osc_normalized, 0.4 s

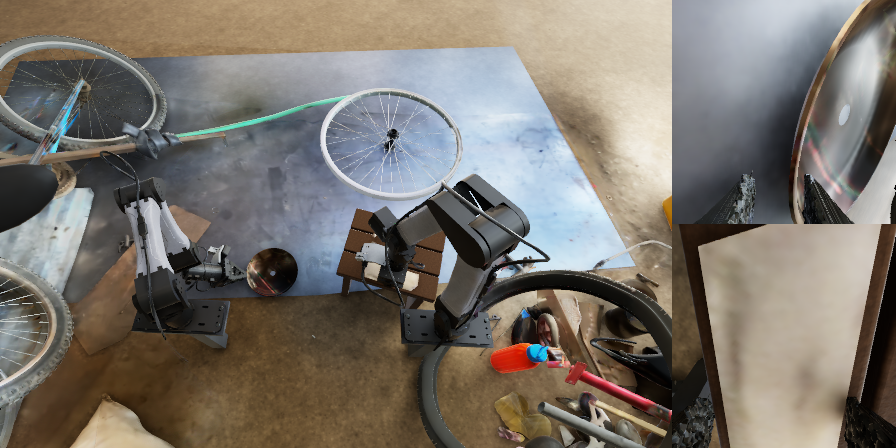R 157 -200 259, -3 -1 -100, 97 -26 -3, 62. L 215 273 26, 18 -72 -67, 17 -65 74, 26. Camera -185 -40 1179, 47 0 -88, 4 -100 2

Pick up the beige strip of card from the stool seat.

[-0.019, -0.016, 0.001, -0.012, 0.022, 0.001, -0.22, 0.000, 0.000, 0.000, 0.000, 0.000, 0.000, 0.47]
